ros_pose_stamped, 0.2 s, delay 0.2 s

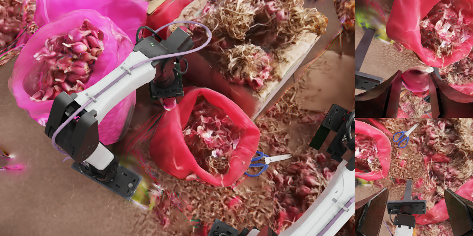R 272 -278 618, 47 -2 -88, -2 -100 1, 87. L 256 149 448, 14 -3 -99, 57 -82 11, 38. Camera -68 -54 1385, 29 16 -94, 48 -88 0
right_pose: {position: {x: 0.2721, y: -0.2777, z: 0.6180}, orientation: {x: 0.970, y: -0.009, z: 0.242, w: 0.008}}
right_gripper: {position: 0.0870}
left_pose: {position: {x: 0.2555, y: 0.1486, z: 0.4476}, orientation: {x: 0.951, y: 0.300, z: 0.063, w: 0.035}}
left_gripper: {position: 0.0381}

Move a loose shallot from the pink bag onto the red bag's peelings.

right_pose: {position: {x: 0.2718, y: -0.2776, z: 0.6181}, orientation: {x: 0.970, y: -0.009, z: 0.242, w: 0.008}}
left_pose: {position: {x: 0.2667, y: 0.0961, z: 0.4109}, orientation: {x: 0.950, y: 0.304, z: 0.054, w: 0.040}}
left_gripper: {position: 0.0318}
